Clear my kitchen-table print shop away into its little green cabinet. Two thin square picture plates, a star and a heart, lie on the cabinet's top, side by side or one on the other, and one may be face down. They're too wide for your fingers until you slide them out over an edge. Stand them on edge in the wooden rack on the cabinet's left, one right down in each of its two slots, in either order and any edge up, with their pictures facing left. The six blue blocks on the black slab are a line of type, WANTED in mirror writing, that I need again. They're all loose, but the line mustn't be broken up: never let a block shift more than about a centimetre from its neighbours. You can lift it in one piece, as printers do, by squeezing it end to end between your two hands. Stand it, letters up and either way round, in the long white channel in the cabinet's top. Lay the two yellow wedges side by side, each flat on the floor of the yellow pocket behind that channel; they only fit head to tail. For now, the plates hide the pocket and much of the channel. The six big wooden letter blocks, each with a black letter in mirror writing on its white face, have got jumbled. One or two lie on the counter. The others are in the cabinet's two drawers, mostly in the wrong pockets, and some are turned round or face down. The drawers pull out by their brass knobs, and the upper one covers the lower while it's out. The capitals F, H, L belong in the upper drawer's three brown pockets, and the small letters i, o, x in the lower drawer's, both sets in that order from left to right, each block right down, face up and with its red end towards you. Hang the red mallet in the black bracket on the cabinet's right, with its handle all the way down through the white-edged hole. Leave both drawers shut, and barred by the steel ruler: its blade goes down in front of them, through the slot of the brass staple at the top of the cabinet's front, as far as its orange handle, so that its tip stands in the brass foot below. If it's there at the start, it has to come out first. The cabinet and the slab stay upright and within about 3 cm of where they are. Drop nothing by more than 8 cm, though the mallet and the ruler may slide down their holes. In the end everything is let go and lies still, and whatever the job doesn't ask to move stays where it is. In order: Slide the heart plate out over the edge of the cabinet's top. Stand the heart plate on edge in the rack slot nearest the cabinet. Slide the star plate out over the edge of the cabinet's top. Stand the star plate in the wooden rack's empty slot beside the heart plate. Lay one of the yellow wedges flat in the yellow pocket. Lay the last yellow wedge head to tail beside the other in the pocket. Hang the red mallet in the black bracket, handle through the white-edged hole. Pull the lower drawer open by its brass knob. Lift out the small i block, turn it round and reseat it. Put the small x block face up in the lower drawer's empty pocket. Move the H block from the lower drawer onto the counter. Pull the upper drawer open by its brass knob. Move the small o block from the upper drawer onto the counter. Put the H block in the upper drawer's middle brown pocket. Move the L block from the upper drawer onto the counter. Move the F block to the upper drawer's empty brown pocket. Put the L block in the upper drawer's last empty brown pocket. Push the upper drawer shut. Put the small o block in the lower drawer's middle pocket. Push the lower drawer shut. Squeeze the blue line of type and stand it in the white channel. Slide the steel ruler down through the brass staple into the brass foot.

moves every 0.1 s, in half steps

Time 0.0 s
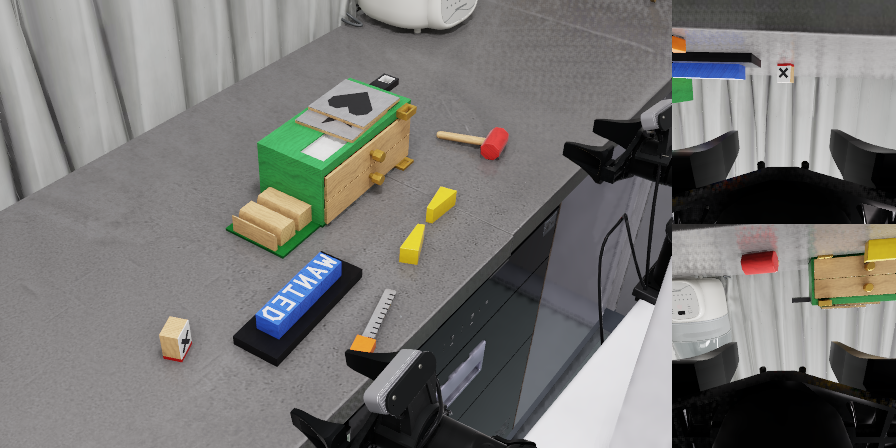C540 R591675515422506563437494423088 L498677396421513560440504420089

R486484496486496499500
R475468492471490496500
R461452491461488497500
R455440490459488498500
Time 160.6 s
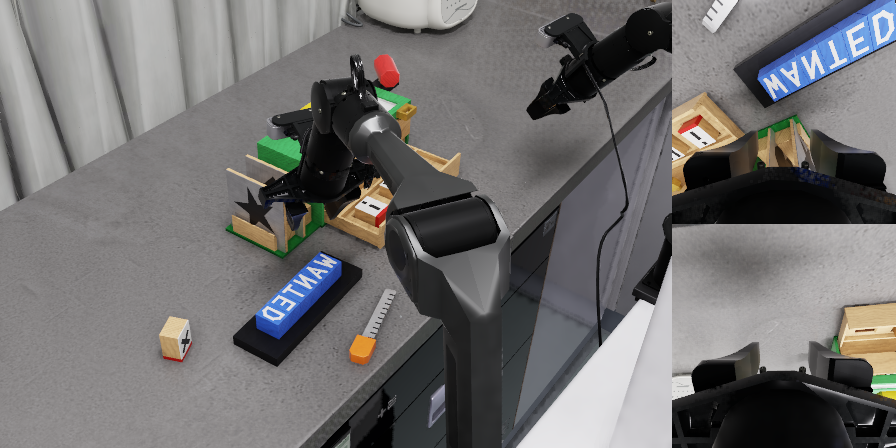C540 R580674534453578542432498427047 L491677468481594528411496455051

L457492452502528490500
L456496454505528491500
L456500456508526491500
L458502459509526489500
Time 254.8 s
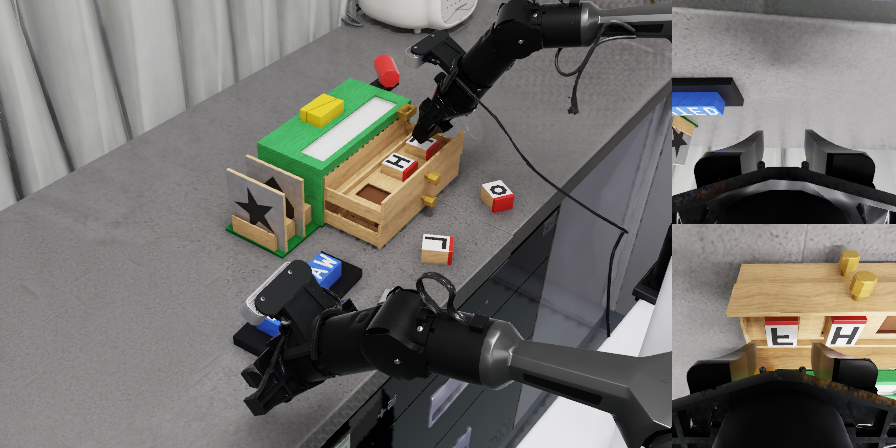C540 R535678523457586528442498418052 L481675403438566542445500417040

R503496503
hold
hold
hold
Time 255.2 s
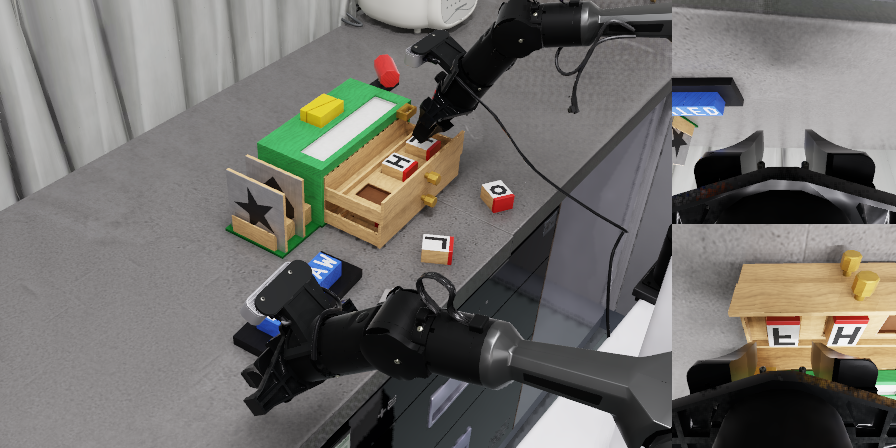C540 R535678523457586528442498418052 L481675403438566542445500417040

hold
R495512504
R493524504
R490530506
R490526506
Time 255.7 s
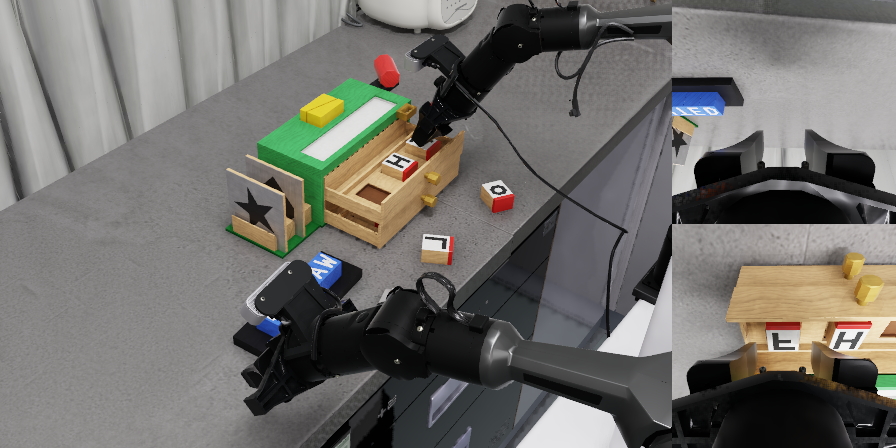C540 R535681524457586528443498418052 L481675403438566542445500417040

R490526506
R491524505
R491524505
R492522506
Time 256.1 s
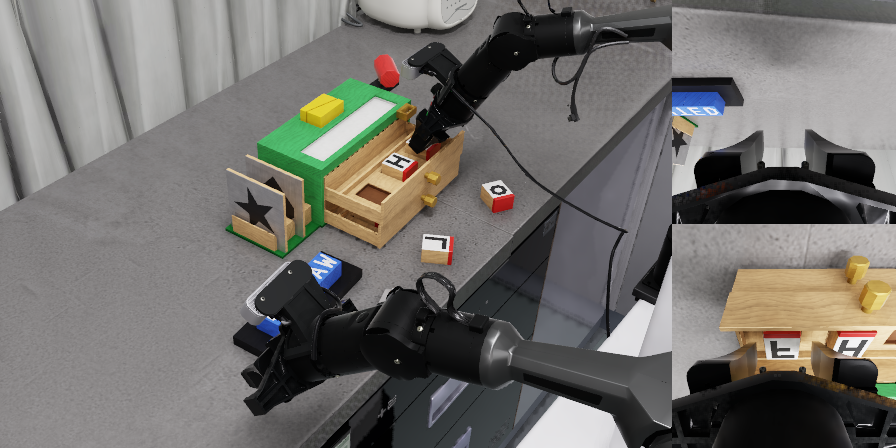C540 R534684524457586528443498418052 L481675403438566542445500417040

R491522508
R491522508
R494518508
R497512505
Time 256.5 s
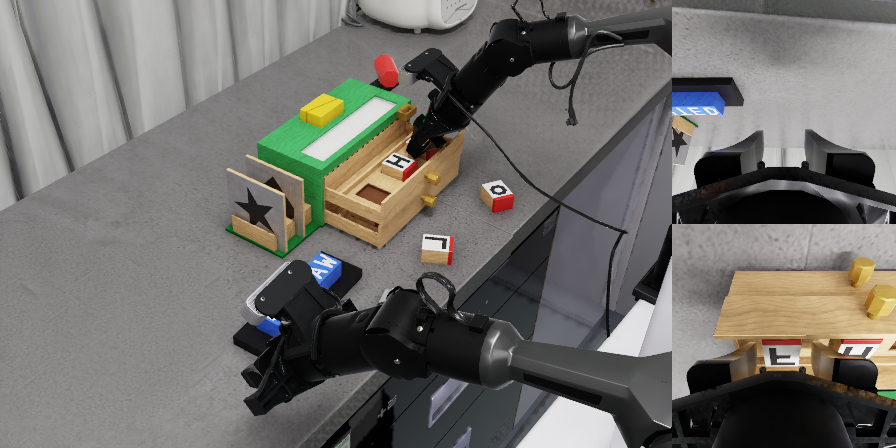C540 R533686524457586528443498418052 L481675403438566542445500417040

R498506504
R497504503
R497504503
R497506503
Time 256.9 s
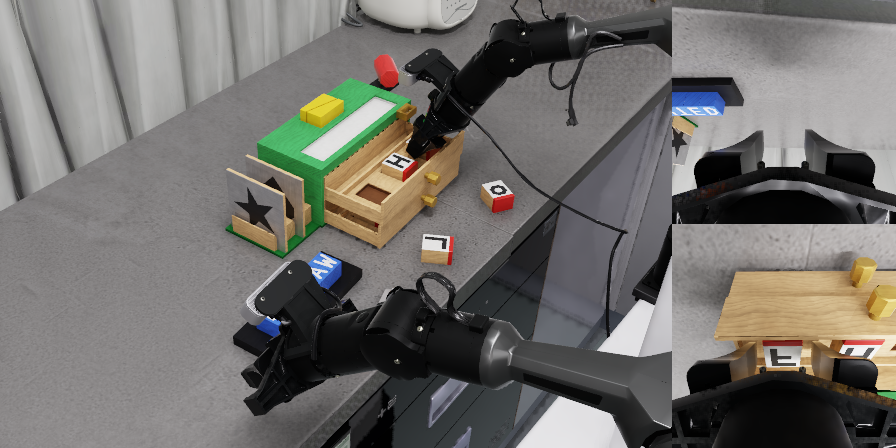C540 R533686525457586528443498418052 L481675403438566542445500417040

R497504503
R498504501
hold
hold
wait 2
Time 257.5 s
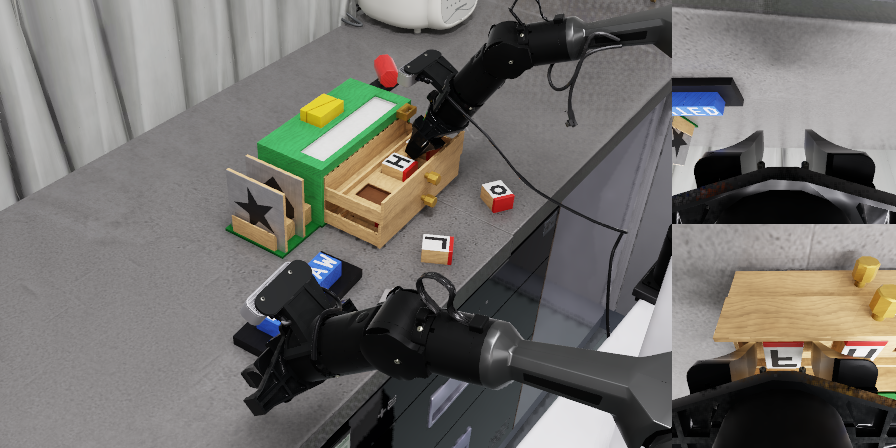C540 R533687525457586528443498418052 L481675403438566542445500417040

R500500500500500500460
R500500500500500500460
R500500500500500500463
R500500500500500500468
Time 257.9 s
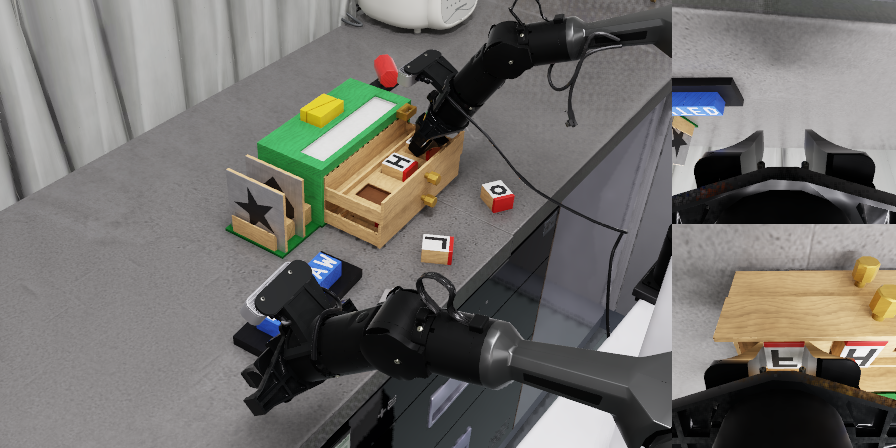C540 R533687525457586528443498418033 L481675403438566542445500417040

R500500500500500500468
R500500500499500498468
R500474500
R500450500
R487446487501498502490
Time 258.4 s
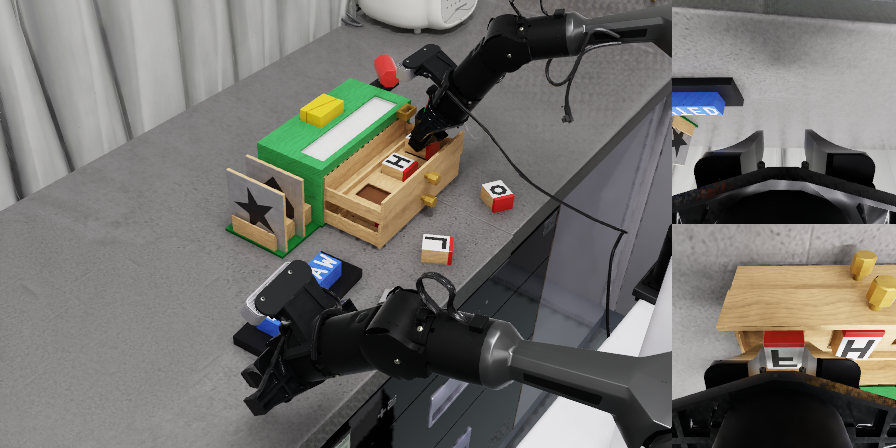C540 R533684525458586528442499419033 L481675403438566542445500417040

R477452475501496504490
R470452465502496509490
R468448462502496512490
R468440462504498515490
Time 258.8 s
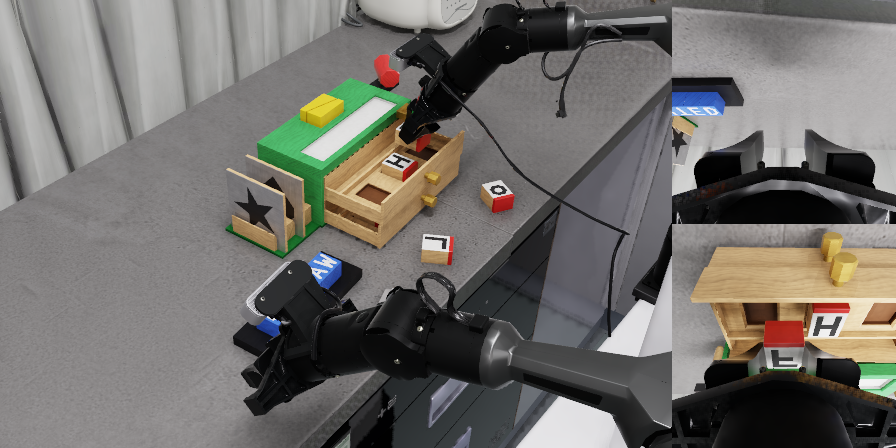C540 R528677520454584528444497417033 L481675403438566542445500417040

R466432463504498517490
R468424462503498519490
R467418460504498520490
R466424453503498519490
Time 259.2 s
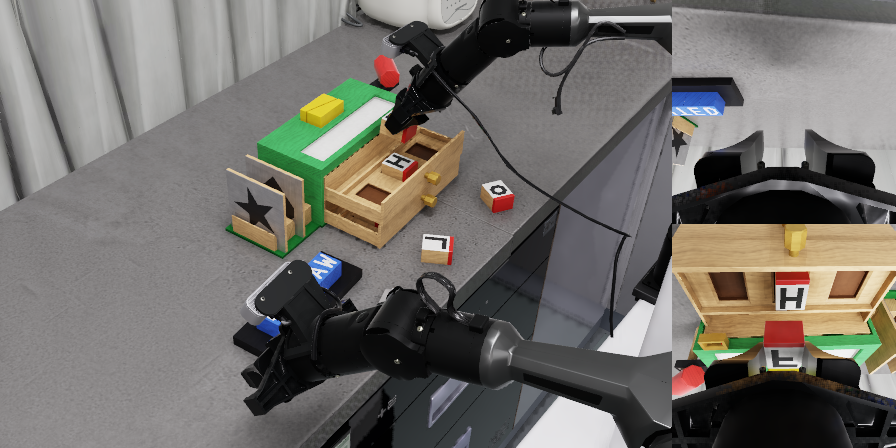C540 R521669514447580528446494416033 L481675403438566542445500417040

R465432446501496517490
R467464445499496508490
R468496443500498500490
R474528454501500492490
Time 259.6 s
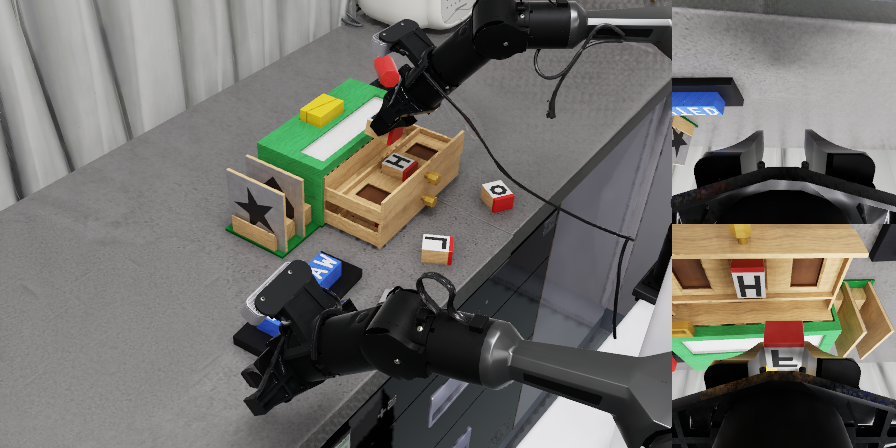C540 R516666504444578527447491416033 L481675403438566542445500417040

R481542461500502487490
R490526479501502492490
R494522487502502493490
R497518490502504493490
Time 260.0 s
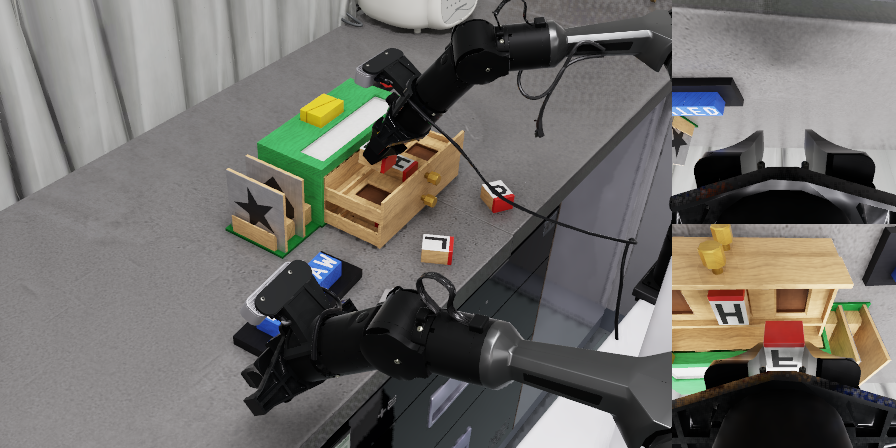C540 R514674500450583527446494416033 L481675403438566542445500417040

R497518490502504493490
R498514491500504494490
R498506494502502496490
R499500496
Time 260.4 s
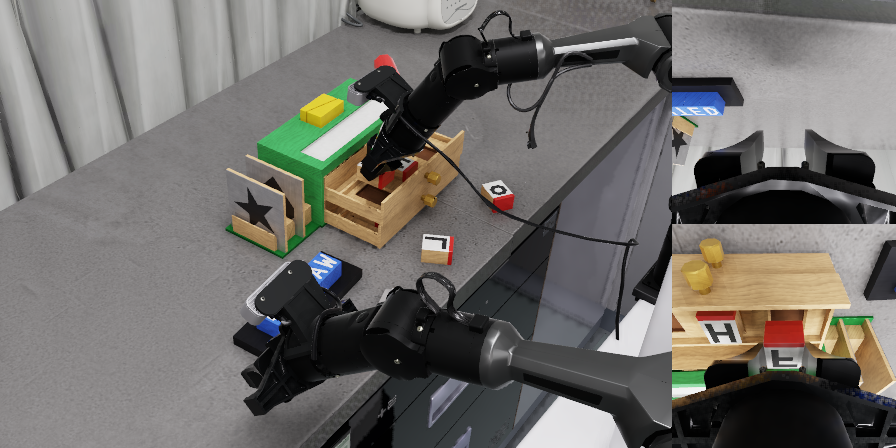C540 R513680499454585527444496418033 L481675403438566542445500417040

R500498497503502497490
R502498499
R502500499505502496490
R503500497
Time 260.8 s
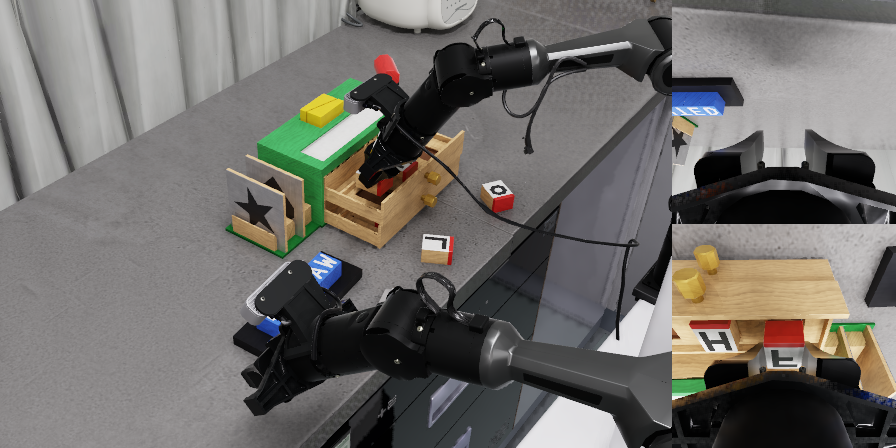C540 R513682498456586527443497418033 L481675403438566542445500417040

R503496497
R503488500
R504486502
R505484503
R505484503
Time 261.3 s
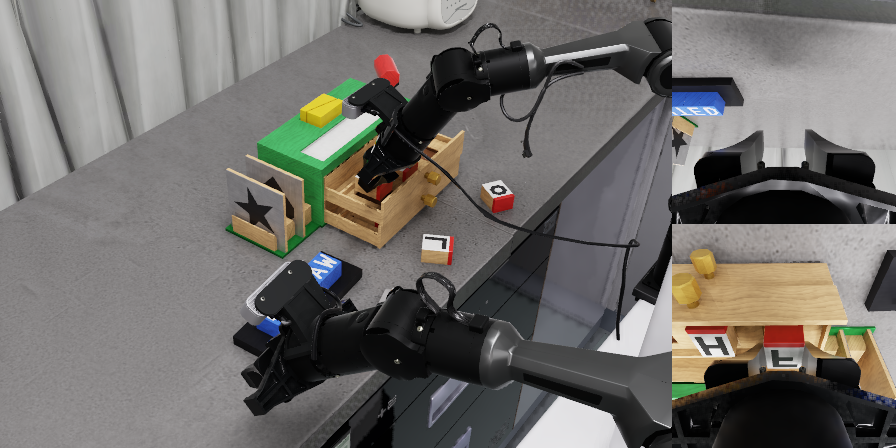C540 R513683497457586528443498418033 L481675403438566542445500417040

R505484503
R504486502
R504486502
R503486500
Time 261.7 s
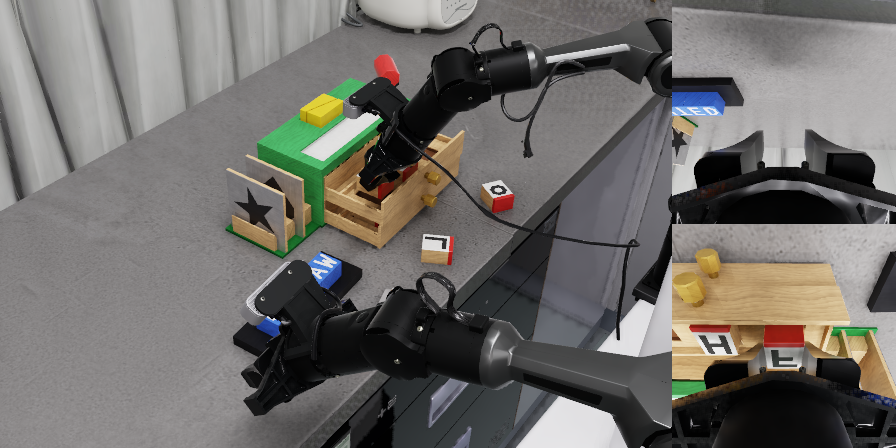C540 R513683498458586529443499418033 L481675403438566542445500417040

R500488500
R500494500
hold
hold
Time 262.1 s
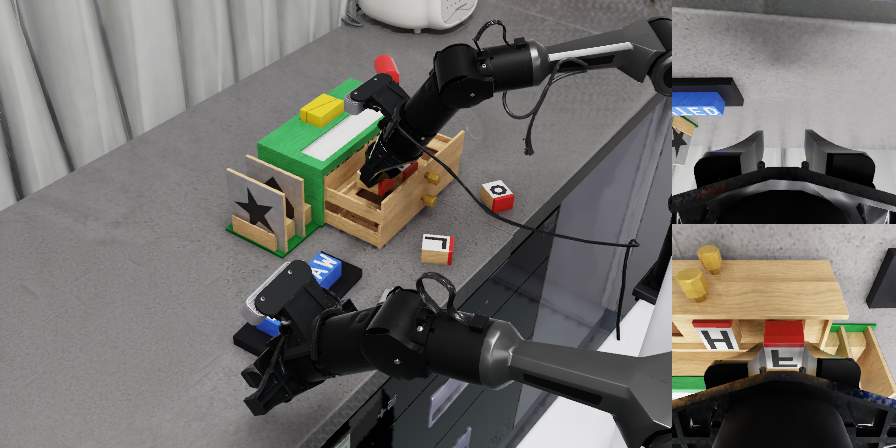C540 R513681498457585529443499418033 L481675403438566542445500417040

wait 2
R499506498
R499512498
R497518497
R497522497
R499518498
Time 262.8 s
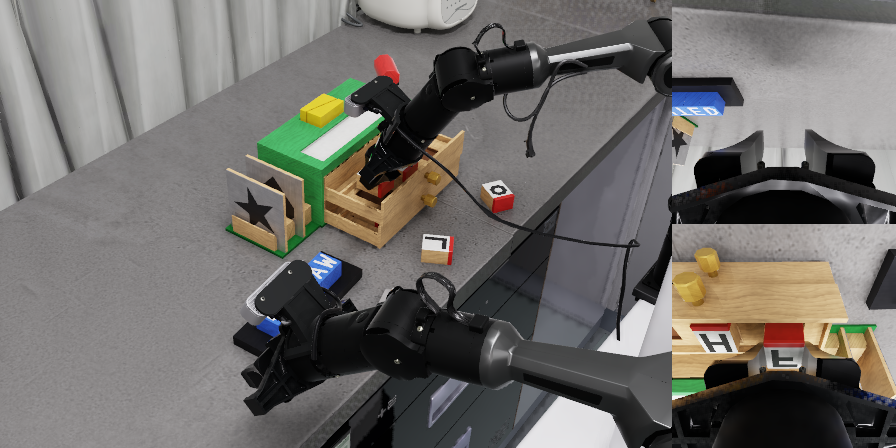C540 R513682497457585529443499418033 L481675403438566542445500417040

R499514498
R499512498
R499512498
R497512500
R499512498
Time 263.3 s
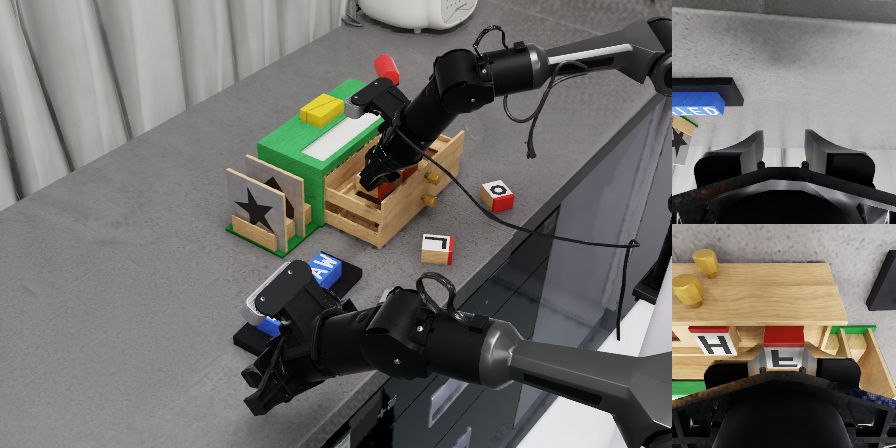C540 R513683497456585529443499418033 L481675403438566542445500417040

R500510500
R500508500
R498506501
R498504501
